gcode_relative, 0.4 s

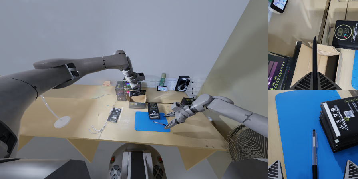R 283 -248 57, 17 50 -85, 94 -33 0, 111. L 499 -20 237, 40 -30 -87, -92 -16 -36, 4. Base. Camera -114 24 644, 84 0 -54, 0 -100 0

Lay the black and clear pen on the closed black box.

T1 G91 G1 X0.0 Y0.0 Z0.0 A0.0 B0.0 C0.0 S51.1
T2 G91 G1 X14.0 Y-3.5 Z-23.3 A-0.2 B-1.0 C6.0 S0.0
